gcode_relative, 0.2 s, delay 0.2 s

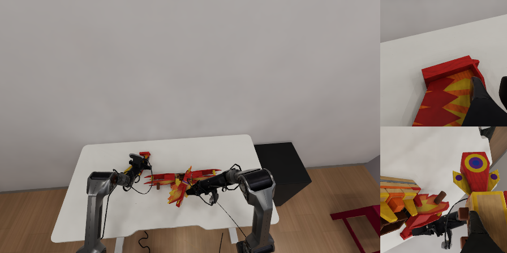R 261 -71 169, -1 84 -54, -64 41 66, 31. L 538 195 45, 83 -33 -44, -37 -93 0, 22. Camera -61 -56 1073, 63 -4 -77, -8 -100 -1

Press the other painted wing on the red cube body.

T1 G91 G1 X0.0 Y0.0 Z0.0 A0.0 B0.0 C0.0 S0.0
T2 G91 G1 X1.7 Y-0.5 Z-2.9 A0.0 B0.0 C0.0 S22.6
